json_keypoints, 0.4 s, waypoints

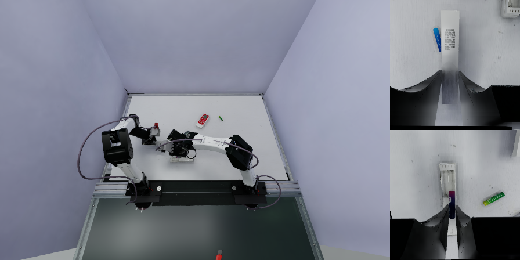R 187 108 60, 2 46 -89, 100 -1 1, 9. L 285 271 58, 2 -68 -73, -100 -3 0, 26. Camera -171 21 957, 52 -1 -85, -1 -100 1
{"right": {"points": [184.6, 53.2, 166.6, 171.9, 108.2, 59.7, 201.2, 108.0, 60.1]}, "left": {"points": [283.5, 352.6, 145.6, 262.3, 270.2, 58.0, 308.5, 271.4, 57.8]}}

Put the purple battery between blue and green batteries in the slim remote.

{"right": {"points": [185.5, 63.9, 165.5, 174.2, 123.2, 61.3, 194.2, 123.8, 61.4]}, "left": {"points": [283.3, 352.8, 145.6, 275.3, 270.7, 57.9, 295.3, 271.2, 57.8]}}
